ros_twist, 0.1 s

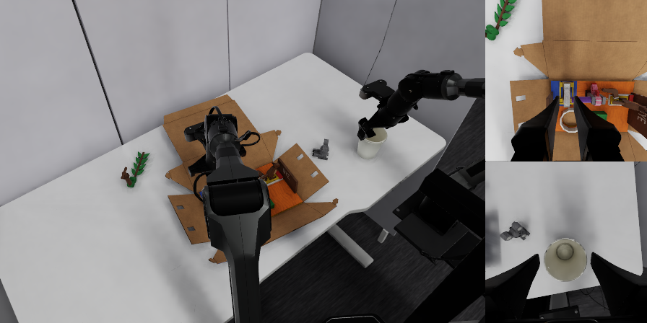R 256 -345 99, 33 -6 -94, -16 -99 1, 88. L 401 96 96, 24 -4 -97, -18 -98 0, 23. Camera -128 424 879, 51 -40 -76, -62 -79 0

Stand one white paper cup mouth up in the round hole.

right_twist: {linear: {x: -0.006, y: -0.003, z: 0.001}, angular: {x: 0.00, y: 0.00, z: 0.00}}
right_gripper: {position: 0.087}
left_twist: {linear: {x: 0.000, y: 0.000, z: 0.000}, angular: {x: 0.00, y: 0.00, z: 0.00}}
left_gripper: {position: 0.024}
